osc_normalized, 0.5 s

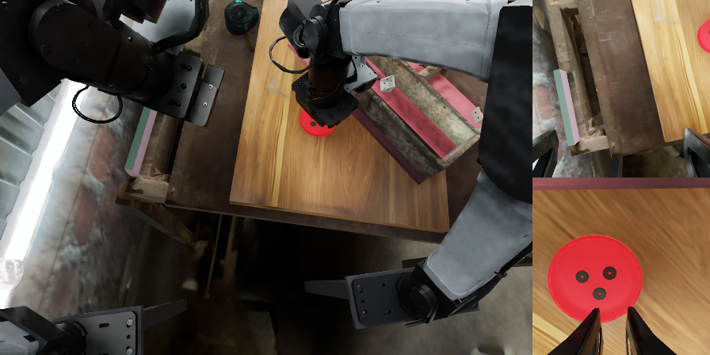R 336 -176 73, 4 -16 -99, -86 -51 5, 19. L 307 64 240, 40 -19 -89, -45 -89 -2, 91. Camera 54 2 598, 31 -10 -95, -13 -99 6

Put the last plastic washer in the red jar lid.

[-0.149, -0.046, 0.529, 0.002, 0.001, 0.000, 0.00, 0.000, 0.000, 0.000, 0.000, 0.000, 0.000, -0.85]
